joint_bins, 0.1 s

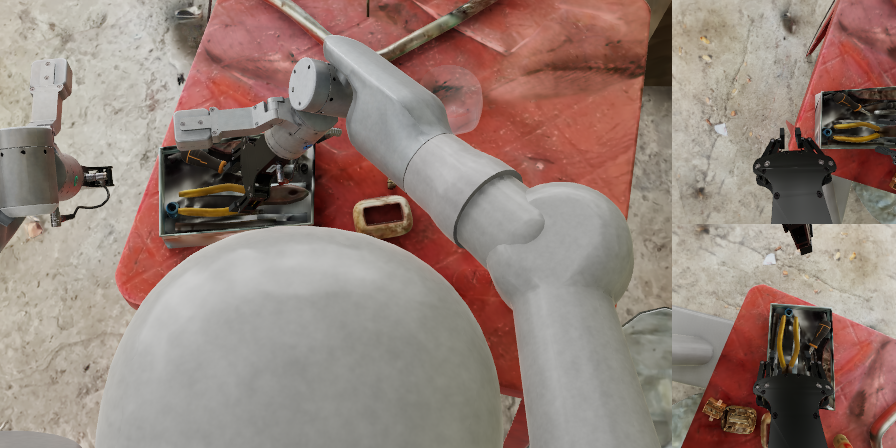R joints 81 -10 -111 -36 50 13 56, 471 174 97, -10 51 -85, 96 27 5, 52. L joints -21 61 25 -109 -125 48 73, 439 365 123, 41 10 -91, 24 -97 0, 19. Camera -18 -25 1108, 41 5 -91, 13 -99 0

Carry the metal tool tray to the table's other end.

123 128 149 131 90 125 139 192 122 132 136 128 127 125 126 68
